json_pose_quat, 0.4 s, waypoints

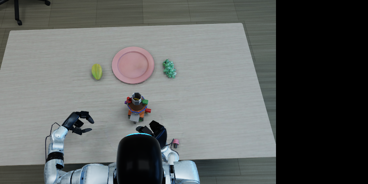R 190 3 199, 32 93 -16, 10 13 99, 16, tips -51 70 118, -48 92 125, -62 41 42. L 223 222 137, -21 -87 -44, 97 -23 -3, 22, tips 6 73 131, 5 98 128, 45 43 58. Camera -10 0 1082, 38 0 -92, -4 -100 -1
{"right": {"position": [0.190, 0.003, 0.199], "rotation": [0.091, 0.142, 0.747, 0.643], "gripper": 0.016, "thumb": [-0.051, 0.070, 0.118], "index": [-0.048, 0.092, 0.125], "middle": [-0.062, 0.041, 0.042]}, "left": {"position": [0.223, 0.222, 0.137], "rotation": [0.318, 0.660, 0.535, -0.421], "gripper": 0.022, "thumb": [0.006, 0.073, 0.131], "index": [0.005, 0.098, 0.128], "middle": [0.045, 0.043, 0.058]}}

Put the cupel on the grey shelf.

{"right": {"position": [0.190, 0.003, 0.200], "rotation": [0.089, 0.141, 0.748, 0.642], "gripper": 0.000, "index": [-0.048, 0.093, 0.125]}, "left": {"position": [0.228, 0.229, 0.140], "rotation": [0.314, 0.664, 0.544, -0.405], "gripper": 0.028, "index": [0.005, 0.097, 0.128]}}
